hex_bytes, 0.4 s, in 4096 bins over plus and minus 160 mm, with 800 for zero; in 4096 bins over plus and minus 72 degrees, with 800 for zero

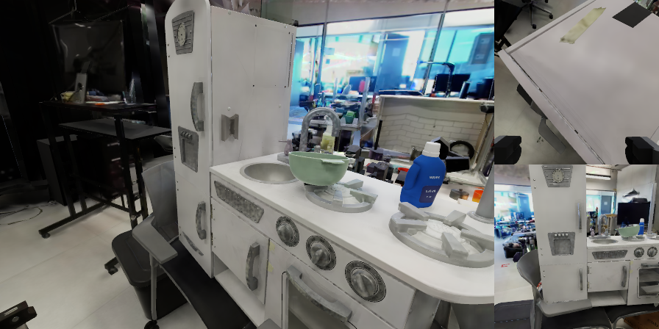R -143 -235 684, 8 93 35, 99 -5 -10, 78. Camera 484, 1 32 95, 100 -3 0

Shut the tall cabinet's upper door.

76C7897048337C6978000
